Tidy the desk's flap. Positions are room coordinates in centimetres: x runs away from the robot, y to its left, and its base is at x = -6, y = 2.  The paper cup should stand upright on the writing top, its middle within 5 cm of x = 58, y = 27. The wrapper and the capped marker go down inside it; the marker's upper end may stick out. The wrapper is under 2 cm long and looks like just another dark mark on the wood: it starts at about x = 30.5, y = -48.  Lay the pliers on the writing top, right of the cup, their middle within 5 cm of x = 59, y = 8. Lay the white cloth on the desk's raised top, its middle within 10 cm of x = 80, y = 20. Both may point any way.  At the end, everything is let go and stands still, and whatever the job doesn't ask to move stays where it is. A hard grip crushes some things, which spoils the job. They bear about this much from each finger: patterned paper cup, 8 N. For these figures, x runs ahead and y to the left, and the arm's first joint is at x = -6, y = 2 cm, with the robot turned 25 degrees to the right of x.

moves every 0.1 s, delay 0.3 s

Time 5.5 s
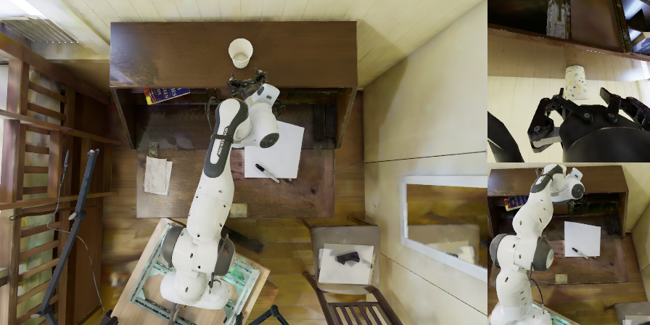C588 R495781352476551582404499473084e462723196

hold
hold
hold
hold
hold
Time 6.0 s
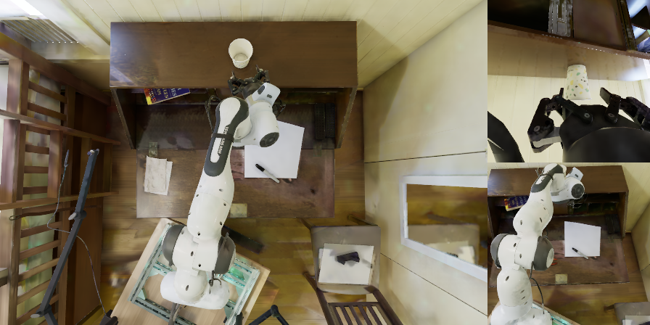C588 R495781353477551583404500473084e462724197

R499505506
R497511514
R496517521
R496521527
R496521530
R495519531
R495515530
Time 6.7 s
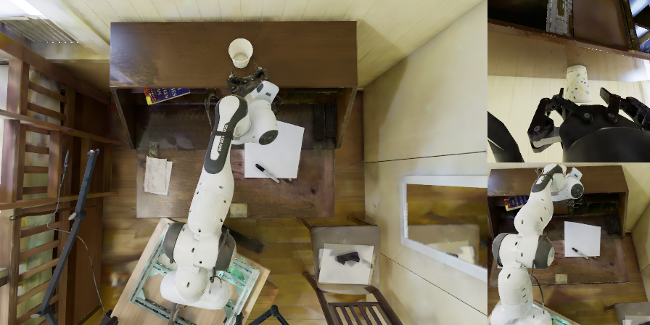C588 R494784356476550583404500473084e463727199

R494513529
R494511526
R494510524
R495507518
R496505513
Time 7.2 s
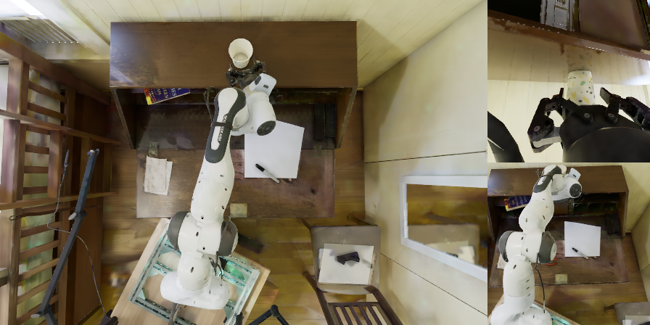C588 R493791365476550583404500472084e464735207

R496502508
R497501505
R496501503497501500495
R496502502497501500495
R496502501
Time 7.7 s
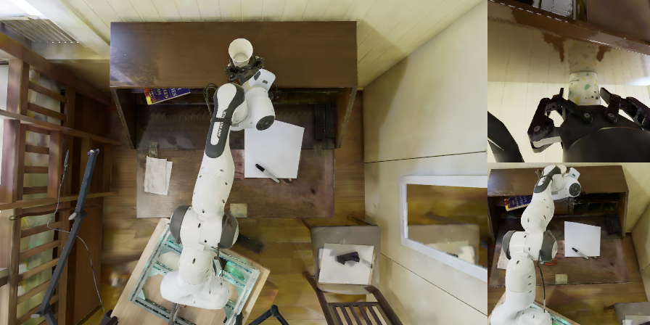C588 R492793370476549584404500472084e464740210

R498502501
R500494500
R502485499
R502477499
R501472498
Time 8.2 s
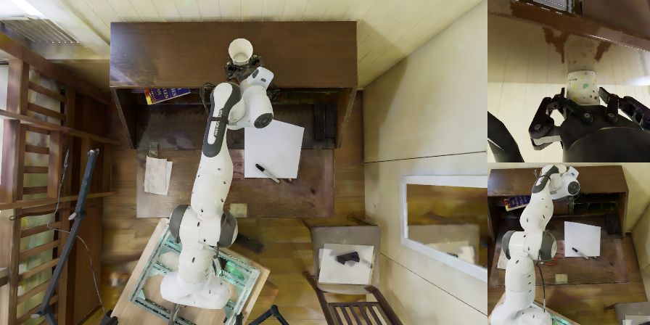C588 R491793370476550583404500473079e463741211

R499469497
R497467495
R496475493
R496485492499497501500
R497494492499497501500
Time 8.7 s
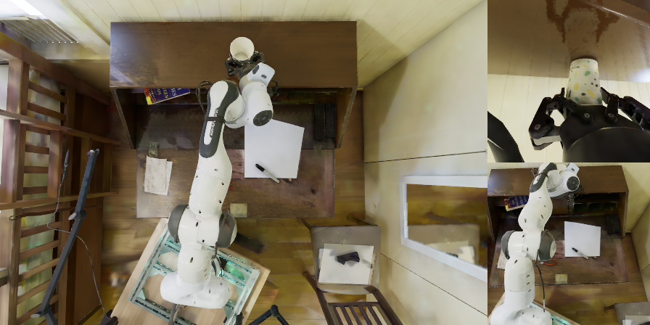C588 R492785372479550584403501475079e463740211

R497499492498497501500
R497499492498497501500
R497499492498497501500
R497499493
R498498494
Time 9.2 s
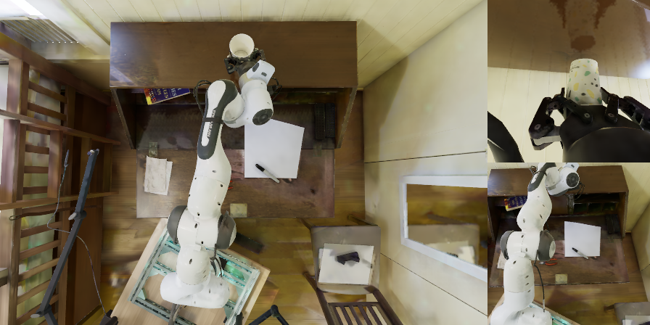C588 R492780372479550584403502475079e462739210

R498499494
R499501495
R500501497
R500501498
hold
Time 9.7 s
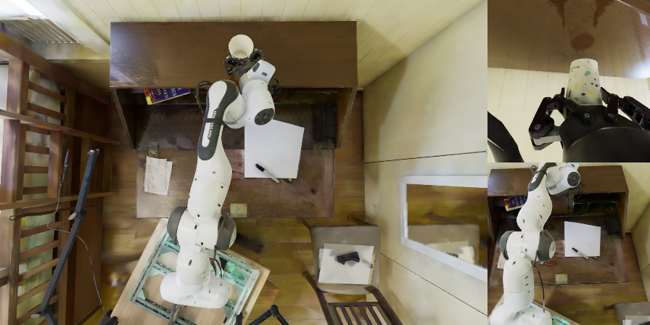C588 R491780371477551583404500473079e462738210

hold
hold
hold
hold
hold
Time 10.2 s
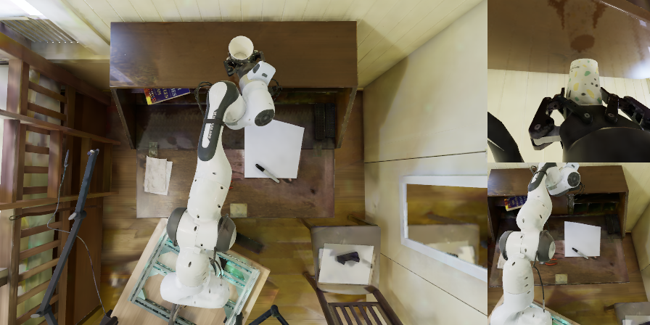C588 R491780370477551583404500473079e462737208

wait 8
R492499492501498500500
R483499482501495500500
R468499465501492500500
R456499451500489501500
R447498437500486501500
R441498428499485501500
R440499422499484502500
R440500419499484502500
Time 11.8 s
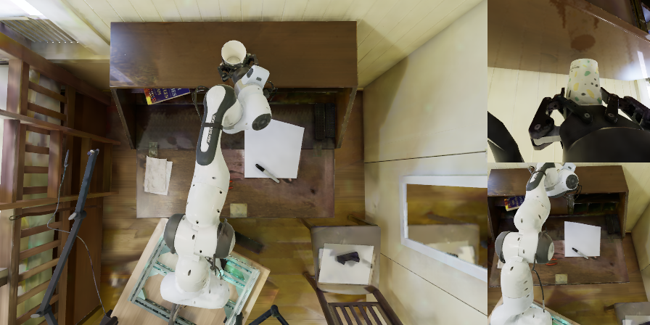C588 R483780364470550581406502465079e461731203

R442501419499484502500
R443501419499485501500
R443504422499485501500
R443506425499485502500
R442514431500485502500
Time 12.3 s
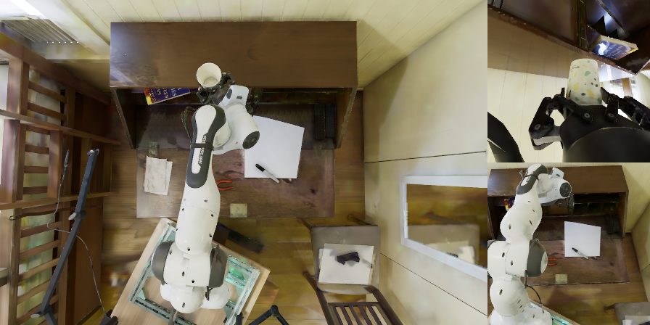C588 R459779342454551572416501445079e457716186

R442521437500485502500
R442532448500485502500
R441539457500486502500
R444548470501487502500
R446554479501487502500
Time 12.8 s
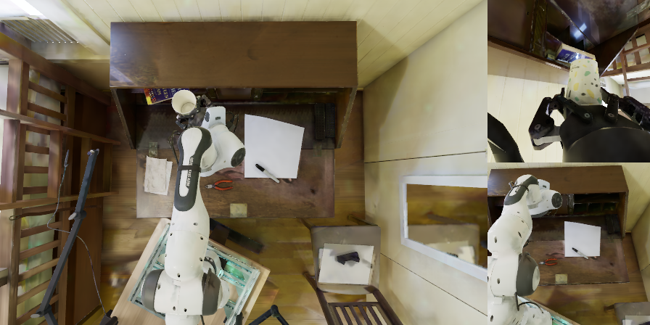C588 R433785316437552558432501426079e453708172

R450559490501488502500
R453564498500489502500
R454567504500490502500
R454569508500490502500
R454567512501490502500
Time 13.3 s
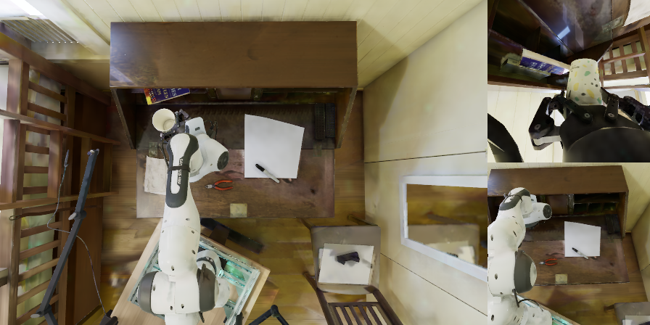C588 R411804305427552545448501414079e451710175

R455567515501490502500
R464564516501493503500
R472562517501495503500
R485557517
R494552517
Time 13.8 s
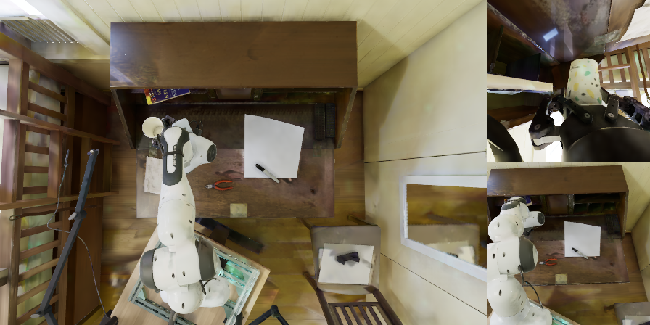C588 R395827302422553533462500408079e449717189

R500544517
R502537516501503501500
R506533513500503501500
R510531511500503501500
R511523511500504501500
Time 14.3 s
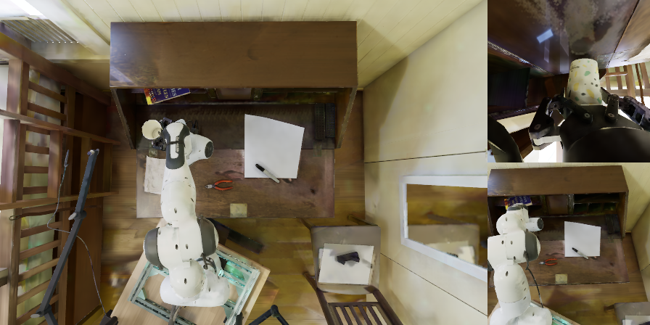C588 R389846302419551529467500406079e449727202

R511516512501504501500
R509509512501504501505
R508505512501503501505
R507504511500503501500
R507504511500503501500
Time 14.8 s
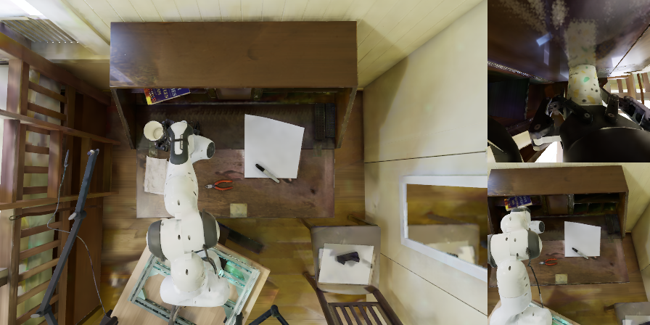C588 R390854302419551529467500406080e450732206

R506505508
R503505505
R501503503
R499502501
R498500500
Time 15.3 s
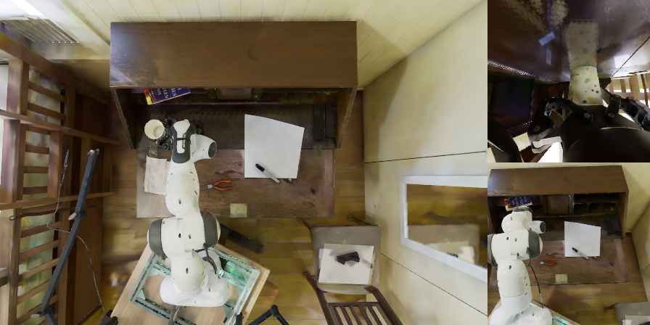C588 R392854305419550531464500407085e450733207

R498499499
R498499499
hold
hold
R502499499
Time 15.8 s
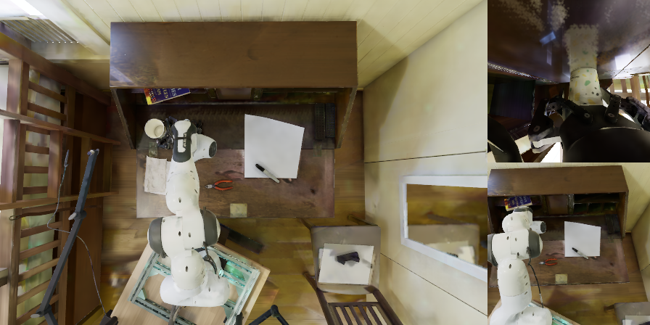C588 R392855306419550531464500407085e450734207

R502499499
hold
hold
hold
hold
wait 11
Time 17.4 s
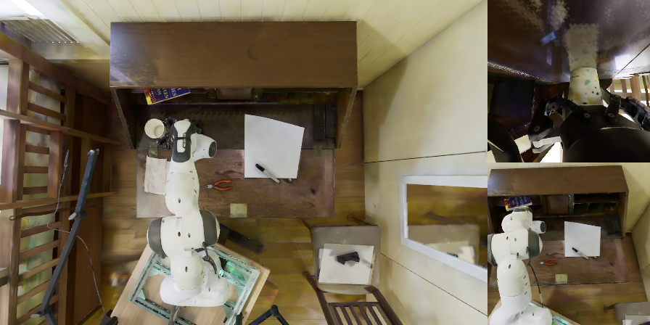C588 R392855305419550531464500407085e449734207

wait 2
R510500497
R520500493
R530495489
R537489485
R546474479
R552461475
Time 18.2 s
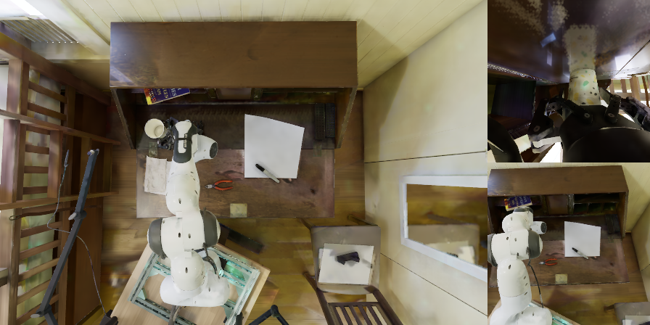C588 R394855305420551532463499407085e450732206

R562457469500498498500
R569457465498500497500
R576468459494501493495
R581479456492503491495
R583489455490504488493
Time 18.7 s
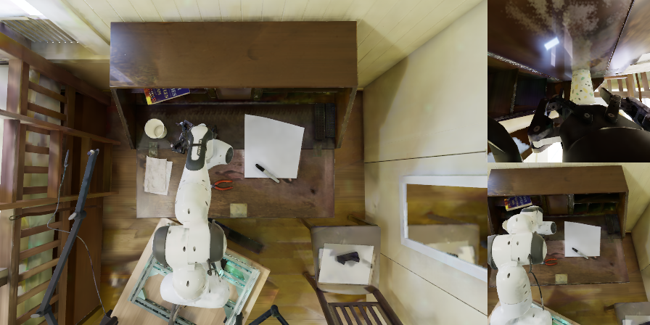C588 R413847299421552533462501408085e456725199

R584494455489505488500
R585497456489505487494
R586498459489505486500
R587499460489506485493
R588500462489506484500
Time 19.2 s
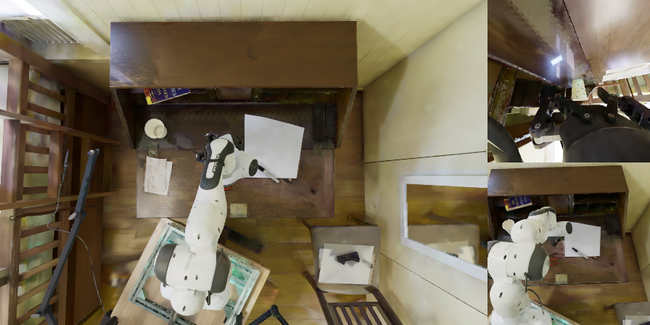C588 R446841285431565532456497410076e460715185

R588500463489507484493
R589500464488507484500
R590500464488507484494
R591500465489506484500
R592500467489506484494
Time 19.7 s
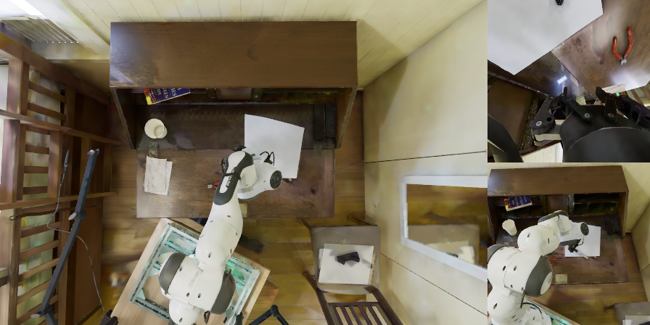C588 R480841270447581527448494415067e464711176

R593500468489506484500
R595501469489507484493
R596502470489506484500
R597505471489506484492
R598509471488506484500
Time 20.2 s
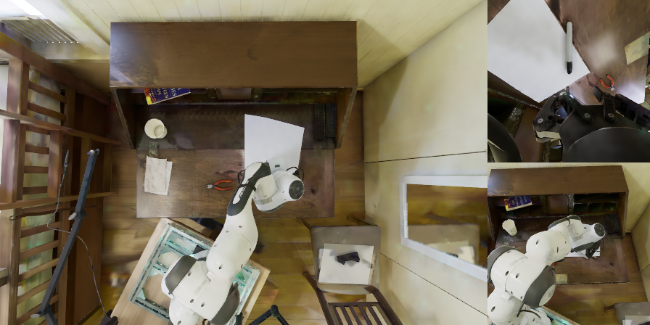C588 R513841255466592519439494421059e468711172

R596513473488505485500
R593516474489505486500
R591520476490504488500
R590524476490504489500
R581534479491503491500
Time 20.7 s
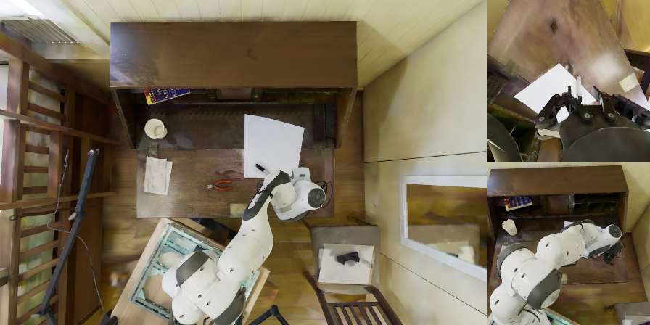C588 R545840241485598510432497427051e473713174

R573543483492501492500
R554550490494499494500
R539554496495498495500
R525541503497497497500
R516527508499496499500
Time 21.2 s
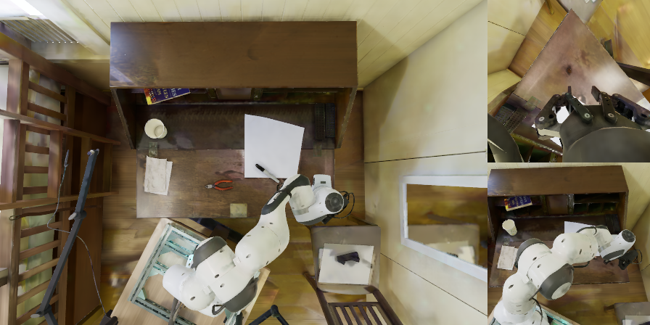C588 R571848231497600503426499433051e482720182

R512514509500496499500
R511506509501496500500
R510504508501497500500
R509505507501497500500
R507506505
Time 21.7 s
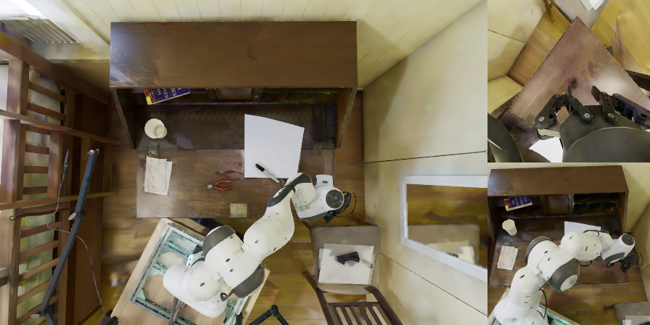C588 R577859229500600498426499433051e488728188

R504506503
R502504501
hold
hold
R498498500
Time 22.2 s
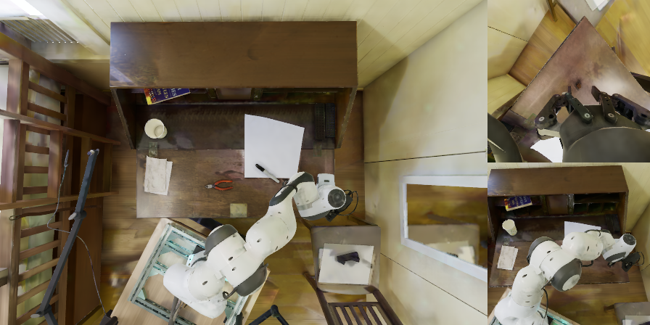C588 R579860231500600499427500431051e489729188

R498498500
R497498499
R497498499
R497498499
R497498499
R497498499
R497498499
R497498499
R498498499
R498499499
R498499499
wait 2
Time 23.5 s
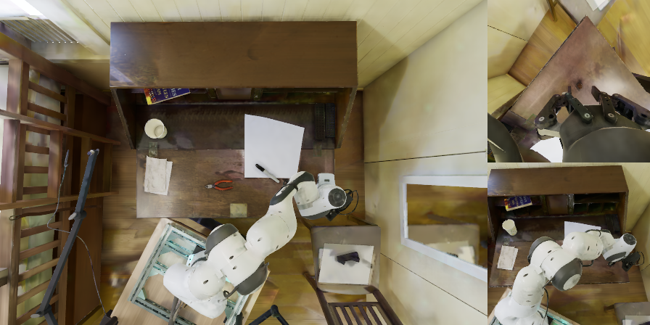C588 R579860231500600499428499431051e490729189

hold
hold
hold
hold
hold
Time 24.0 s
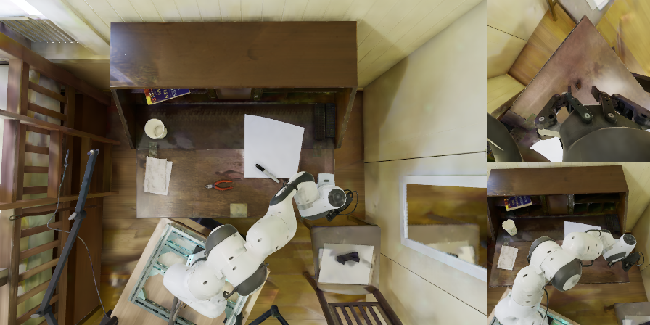C588 R579860231499600499428499431051e489729188

R501507501
R501514501
R501521501
R503527502
R506524502
R508518502
R510512502
R510508502
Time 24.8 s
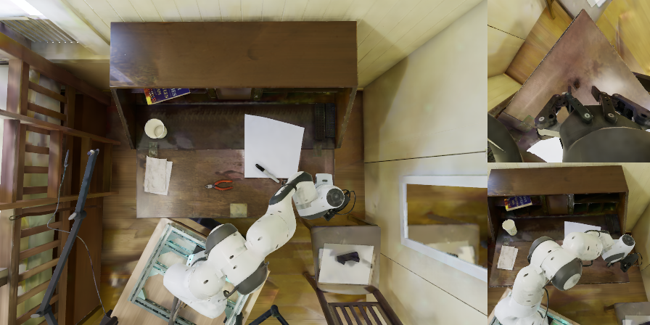C588 R577863230498600499427498431051e490730189

R511507502501500498460
R510507502501500498460
R509507502500499498460
R507506502500499499462
R505504503500499499472
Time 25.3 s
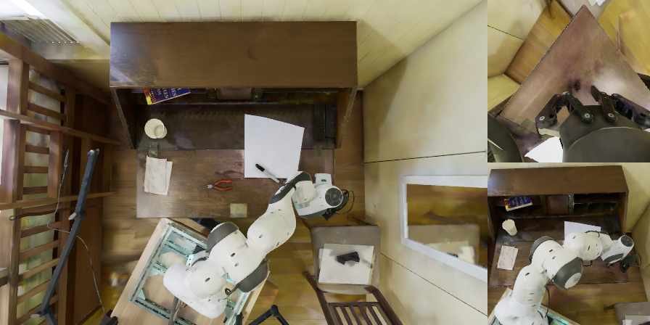C588 R577866230499600499427498431043e490731190

R502504500500499500481
R500504498499500501488
R499504498499500501488
R499504498499500501488
R499504498
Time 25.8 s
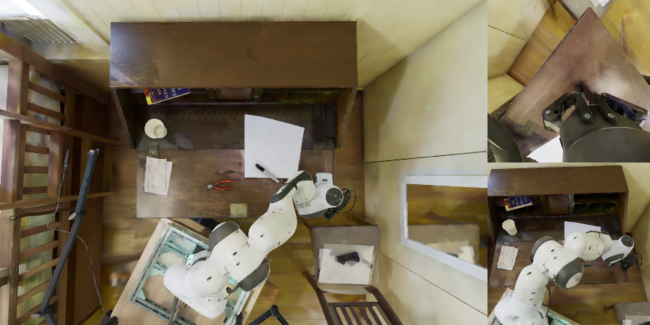C588 R579866231500600500428500431013e491732190

R497490499
R494475500
R486459503
R477443506
R456436511500500502490
R438436514
R417448517500501502490
R403460518500501503490
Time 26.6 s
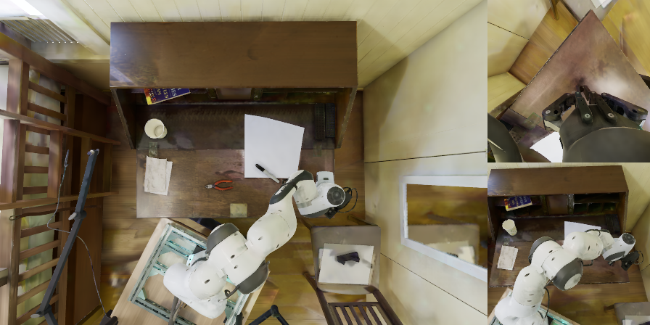C588 R579860234500600500429501430013e489729188

R395469518500501503490
R394474518500501503490
R396476518501501503490
R398476518501501502490
R401476518502501501490
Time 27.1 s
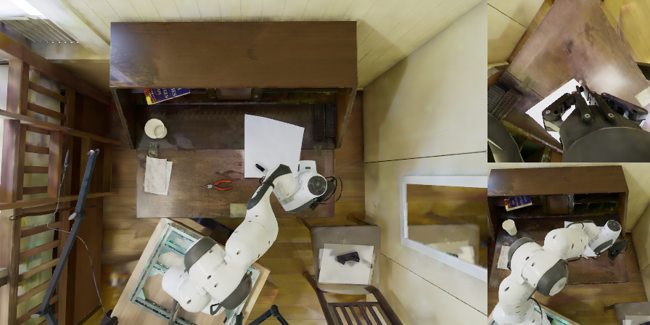C588 R549845247497600502430499428013e475717180

R403477519502501501490
R404477519502500501490
R405478519502500501490
R407478519
R408479519502501500490
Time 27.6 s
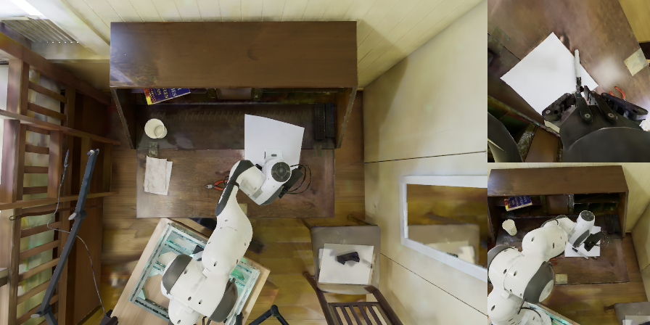C588 R517839259493600504432498427013e465710174

R409479519502501500490
R411480519503501500490
R412480520
R412481521502502501490
R412483523502502501490
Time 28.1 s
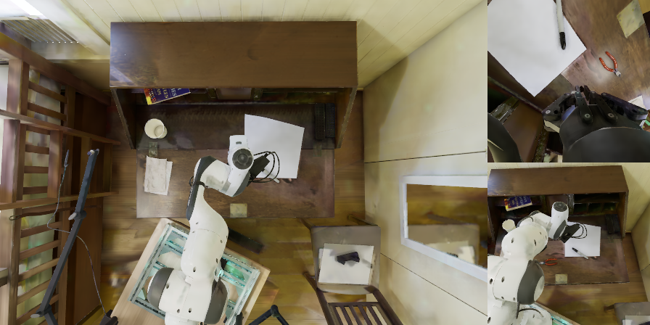C588 R482833271490599506434498425013e457708170

R413484526
R416489527502502501490
R419494528
R427499528
R433502527
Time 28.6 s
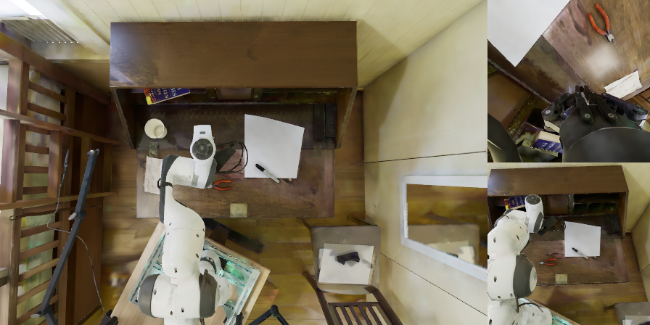C588 R448828281487599509435499424013e451708170

R437504527500502498490
R438505527
R438507527
R437508527
R444508525
